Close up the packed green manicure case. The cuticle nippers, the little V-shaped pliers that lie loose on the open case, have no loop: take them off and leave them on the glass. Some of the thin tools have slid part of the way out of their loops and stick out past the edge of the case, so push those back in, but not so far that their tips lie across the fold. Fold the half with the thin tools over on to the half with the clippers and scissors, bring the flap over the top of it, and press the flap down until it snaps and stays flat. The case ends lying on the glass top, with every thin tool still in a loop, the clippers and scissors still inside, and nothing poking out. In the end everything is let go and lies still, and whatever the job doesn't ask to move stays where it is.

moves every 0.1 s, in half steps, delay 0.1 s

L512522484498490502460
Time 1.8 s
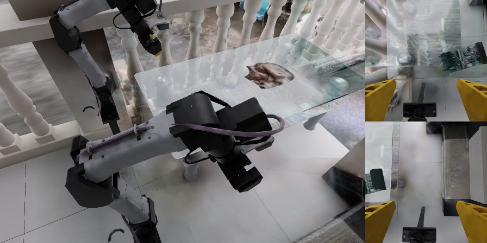C549 R534624320543588520540501408095 L473625460543588518537501407094

L523544466497482507460
L532560457495472509460
L527544476497474505463
L527542478498470502475
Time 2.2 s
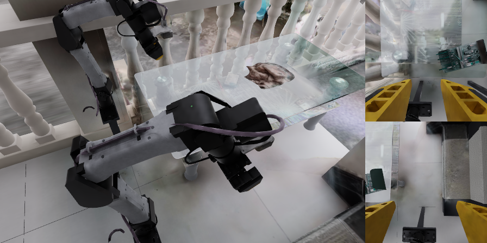C549 R534624320543588520540501408095 L476632454537591518541502409035

L528544471498466502493
L534558460497464505500
L527544476498470502500
L527544476498468502500
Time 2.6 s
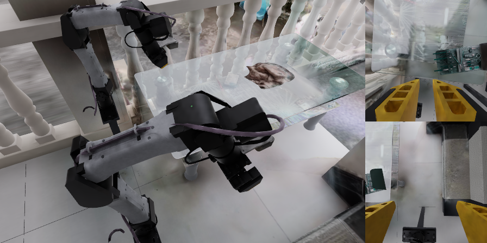C549 R534624320543588520540501408095 L480640448531593521551502414019

L530544471498468500500
L536560460496464503500
L524546474498472502500
L524544472496470503500
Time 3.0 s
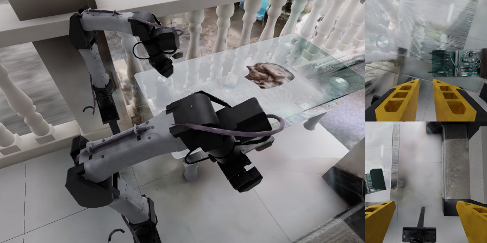C549 R534624320543588520540501408095 L484648442525594523562502421019

L529546467496468501500
L540560455494466503500
L532540469496474501500
L531536467496472499500
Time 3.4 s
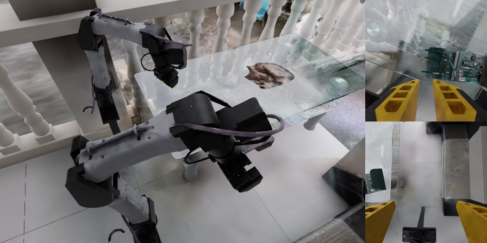C549 R534624320543588520540501408095 L487657438519595524570504429019

L538534460493470495500
L548548446491468495500
L536534460493474495500
L536532458491474495500
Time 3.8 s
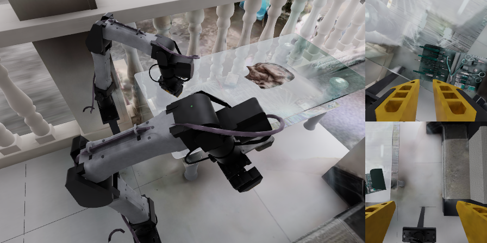C549 R534624320543588520540501408095 L491667432511596525579506439019

L541534453489472494500
L546544446489470496500
L534536456490476498500
L532528461491476495500
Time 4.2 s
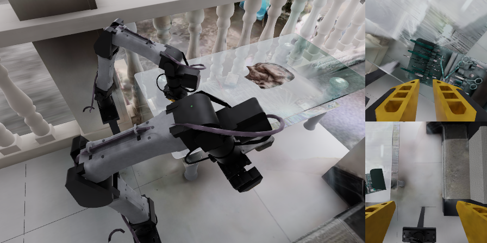C549 R534624320543588520540501408095 L495675426507597523586506449019

L533518463491480493500
L535520462491482495500
L527520465493484497500
L526516470493486495500
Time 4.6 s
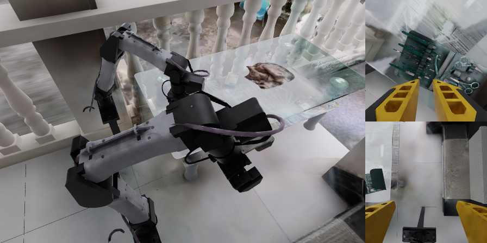C549 R534624320543588520540501408095 L498679423505598521589505456019

L524512472493488495500
L525508476493490495500
L523508476495490495500
L523508476495490495500
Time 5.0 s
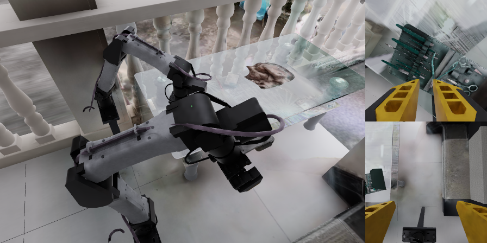C549 R534624320543588520540501408095 L499682420503598520592505461019

L523508476495492495500
L521506479495494495500
L517502481497496494500
L516498483497496494500
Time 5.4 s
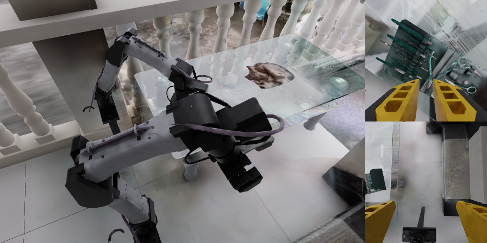C549 R534624320543588520540501408095 L500684419503598519593505464019

L516496485497498494500
L516496487
L516496487
L512498488
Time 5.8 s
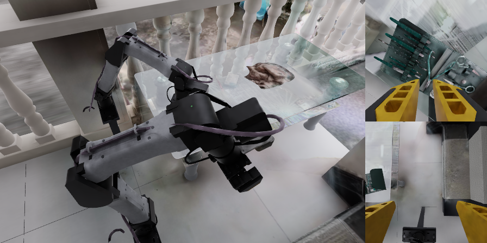C549 R534624320543588520540501408095 L501684418504598519593503464019

L507500493
L503502495
L502500500
hold
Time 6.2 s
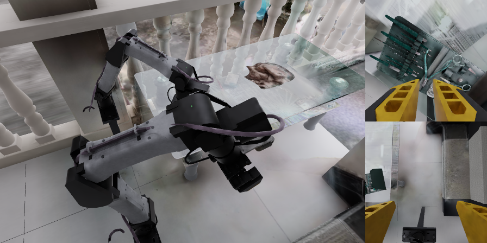C549 R534624320543588520540501408095 L502684417505598518594502465019

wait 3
L495520497500500500495
L495536493498500498495
L485546494
L472550500501500508500
L474546502501500506500
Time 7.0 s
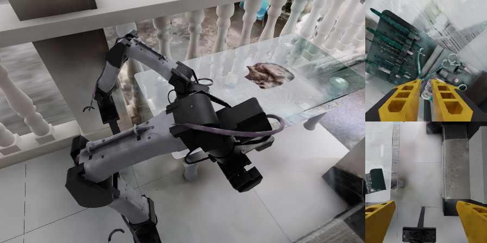C549 R534624320543588520540501408095 L504686415509598516593497465015

L476542504503500506500
L475536506503500508500
L479532505503500508500
L479532507503500508500
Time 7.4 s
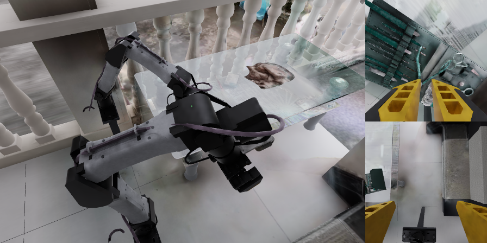C549 R534624320543588520540501408095 L504691415510598515593496465015

L479534507503500508500
L479534507503500508500
L479528507503500508500
L479522507503500508500
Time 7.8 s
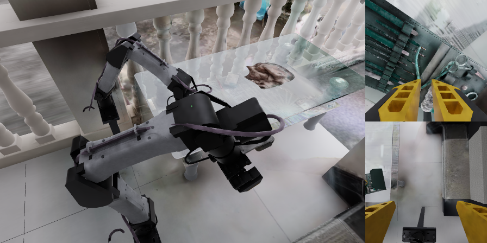C549 R534624320543588520540501408095 L504694415510598515593496465015

L479518507503500508500
L479516507503500508500
L483512507503500506500
L486510504
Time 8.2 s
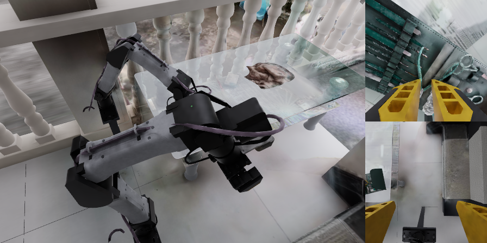C549 R534624320543588520540501408095 L503695415509598516593497465015

L486510504
L486510504
L486510504
L488510504
L488510504
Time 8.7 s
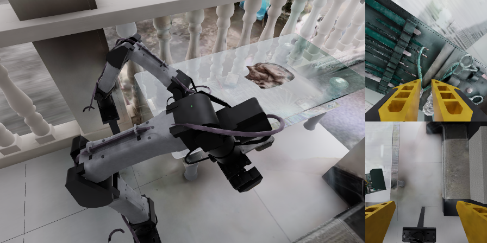C549 R534624320543588520540501408095 L503695415509598516593497465015

L488510504
L488510504
L490510504
L490510504
L490510504
L490510504
L490510504
L490510504
L490498504
L488486504
L486488504
L485490506
L496494501
L504494499
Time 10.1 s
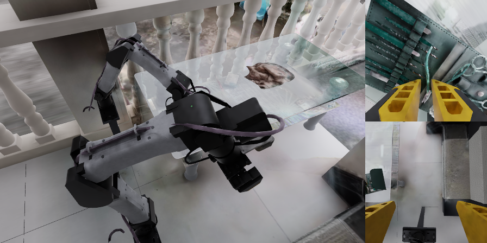C549 R534624320543588520540501408095 L500696416505598517594501465015

L504496499
L502502500
hold
hold
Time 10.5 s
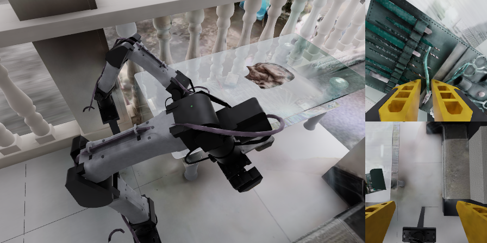C549 R534624320543588520540501408095 L500696416506598517594501465015

hold
hold
R500500500500500500466 L502500500498500498486
R500500500500500500466 L502500500498500498486
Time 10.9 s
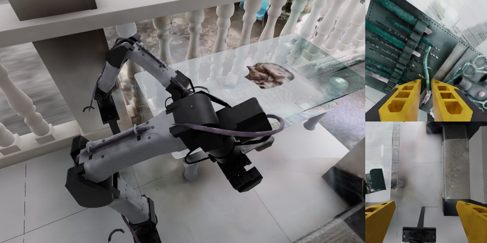C549 R534624320543588520540501408086 L500696416506598517594500465010

R500500500500500500484
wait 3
R499504506500496500500
R496508513500492500500
R491524536499478504500 L503480504498502500496
R485538561497462505500 L505458507500504500496
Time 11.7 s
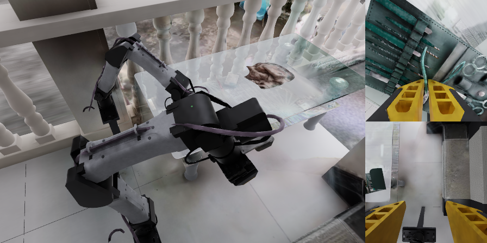C549 R534625320543588520540501408061 L500696416506598517594500465005

R481550584497448507500 L516444526498518498496
R476558595497440507500 L531432544497532494496
R473564601497436509500 L546430564496548490496
R472566604495432509500 L557428582496560486496
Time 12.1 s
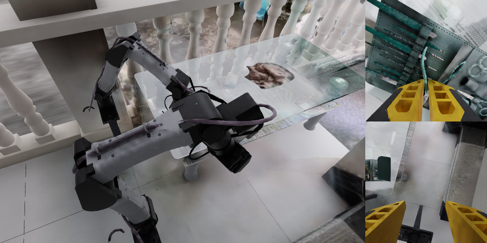C549 R531632334534590527563500423061 L499695420503598517590505457005

R472566604495432509500 L560436584496570486496
R470566604495432507500 L553448583496578486496
R469566602493432507500 L547460580498582490496
R467568600493432507500 L541464581499584492496
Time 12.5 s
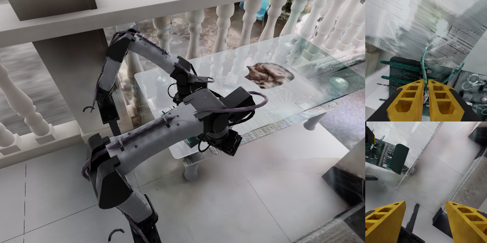C549 R528643350519592533586500450061 L505692433509599513574502433005

R469568600493432505500 L543466578500580490496
R467566600493430505500 L545470578500578490496
R465564601492430503500 L541482570500564490496
R472558604496430501500 L541494567500552490496
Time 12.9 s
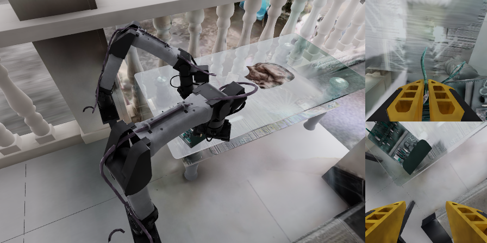C549 R523655366503595531599502483061 L510692445512599508547501412005

R476546607499430496500 L539508553499534492496
R476542609501430496500 L533518541499522494496
R476544609501430496500 L530516526499514492496
R476548609501430496500 L527510518499508492496
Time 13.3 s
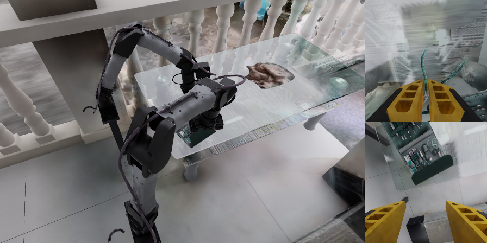C549 R519665379493597525599504514061 L512696452513599506533501406005

R474550605499430496500 L519502515499504494496
R472552604499428496500 L512502514
R480530570502450498500 L512502514
R490512538504470497500 L510502515
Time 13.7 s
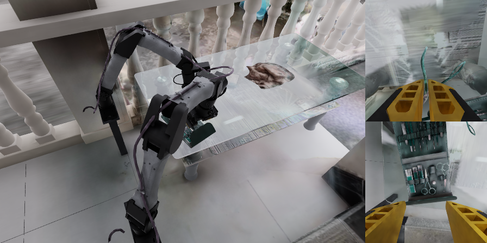C549 R515676398486597518586503552061 L514697452516599505530500405005

R498492514504486499500 L510502515
R502488512506494499500 L510502515
R502494510 L510502513
R499498508 L508502511
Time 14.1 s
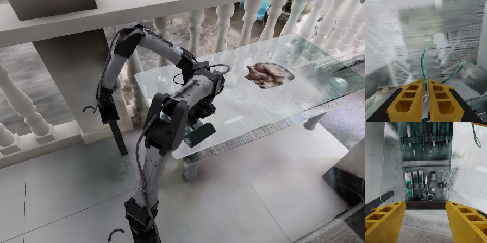C549 R514676400485597517581502559061 L515697453517599503530498405005

R499498506 L508502511
R499498506 L505502509
R499500504 L505502509
L505502509
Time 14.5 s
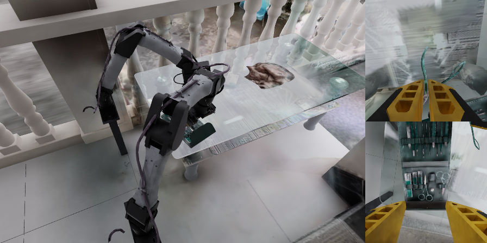C549 R514676401485597518580502559061 L515697453517598503530498405005

L503502508
L501502504
L499500504
L501500504
L499500504
hold
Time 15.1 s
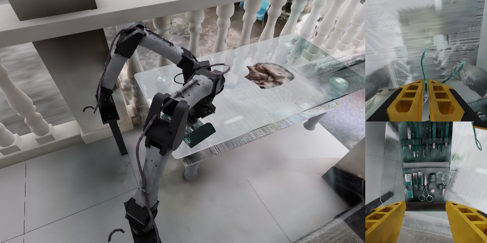C549 R514676401484597518580502560061 L516697454518598503530498405005

hold
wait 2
L498500502502500500515
L498500502502500500515
L498500502502500500511
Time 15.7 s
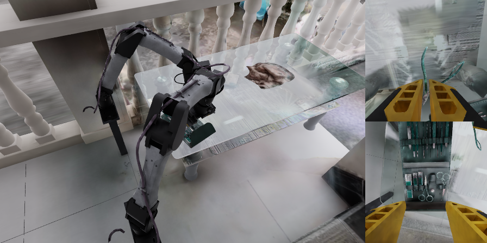C549 R514676401484597518580502560061 L516697454518598504530498405013

L496502501
L496502501
L496502501
R504518497486500490500 L492474499502502500500
R505536495472500478500 L488446500502506500500
R513550492463500469500 L469424497503520495500
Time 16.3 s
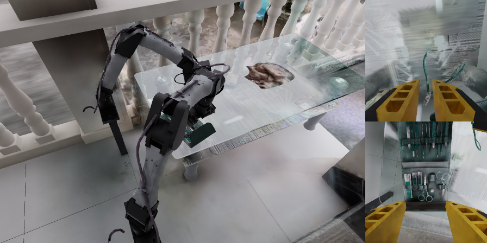C549 R514677401486598516580502560061 L515697454517598505529499404018

R516552487460500464500 L464402489502532486500
R531534477468504466500 L451394481502548475500
R542518469475504471500 L439398473502560471500
R546498460487506482500 L434424464500568472500
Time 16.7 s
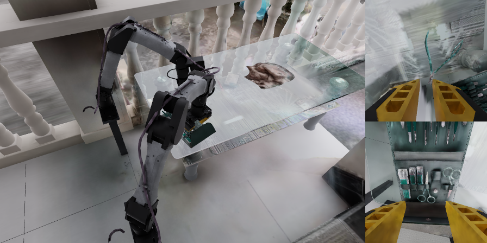C549 R514685400497600497579504561061 L505690454517598506515503401018

R548490456496504488500 L433446458498574474500
R550490446503504495500 L430462450496576476500
R550486433506502501500 L431466446494578477500
R549478436515500504500 L432466442492578475500
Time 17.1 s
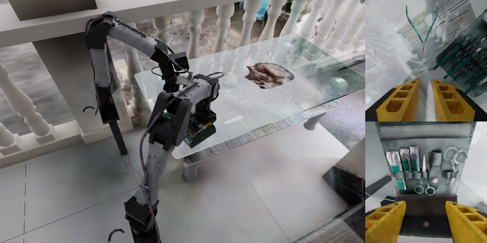C549 R519688395499600494580504560061 L494686452524597502486506401018

R542478445523498507500 L434468439490578473500
R531490453526496510500 L432470440487580472500
R522500458525494514500 L432472440486580472500
R508500472522494513500 L434472439486580472500
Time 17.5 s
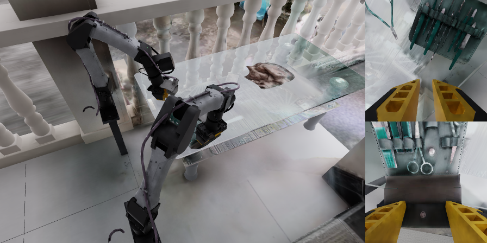C549 R528690385494600503581503558061 L478687446529595490449506414018

R500494484520494511500 L434472437484580472500
R483478509522496511500 L457472448484560478500
R474466526526498512500 L484472460485540482500
R462464542533500517500 L503472469487522484500
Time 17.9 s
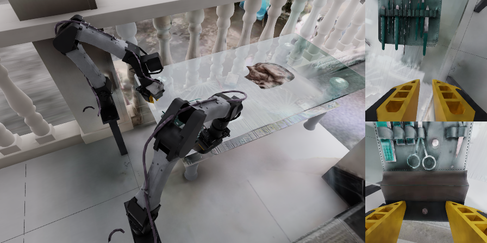C549 R529693383487599509580505559061 L467686441529593479426508433018

R453466552536500521500 L502474473488514488500
R451478550533500519500 L502476475488508488500
R452488546529502520500 L502476475488506490500
R457502533519502515500 L503480479489506492500
